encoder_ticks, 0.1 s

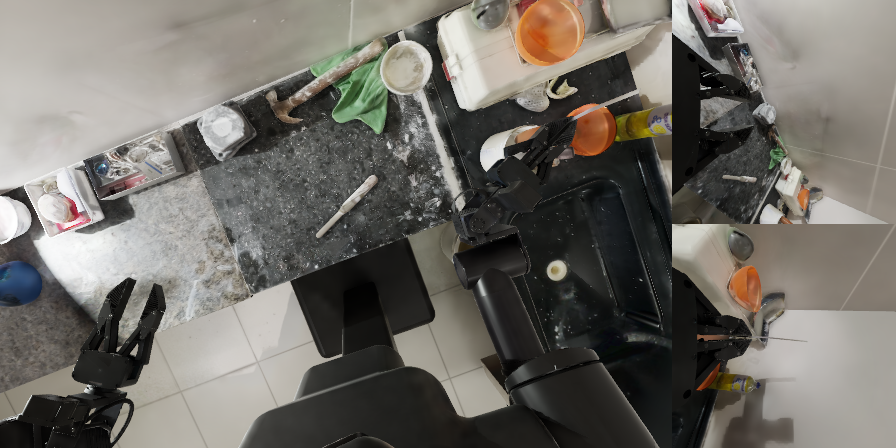R joints 35 -10 -5 -105 -10 -22 -60, 257 -523 213, 46 -89 0, -89 -46 4, 5. L joints 50 126 -49 -124 25 -72 59, 244 297 290, 75 -48 -45, -53 -85 1, 43. Camera 286 -99 880, -9 6 -99, -34 -94 -3
2444,1932,1990,848,1930,1795,1363,5,2617,3487,1494,639,2337,1227,2714,43

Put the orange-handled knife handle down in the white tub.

2384,1932,2016,993,1937,1709,1367,0,2617,3487,1494,639,2337,1227,2714,43
